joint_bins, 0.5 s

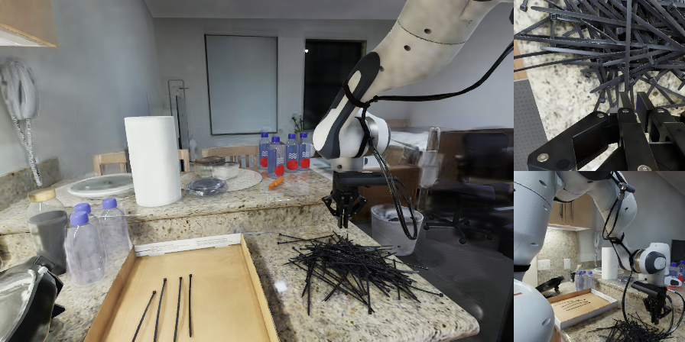R joints 0 14 -15 -126 7 138 5, 534 -138 75, -1 1 -100, 40 92 1, 12. Camera 21 402 426, 87 -43 -25, -44 -90 -2

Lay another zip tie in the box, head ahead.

129 128 127 128 128 128 128 39
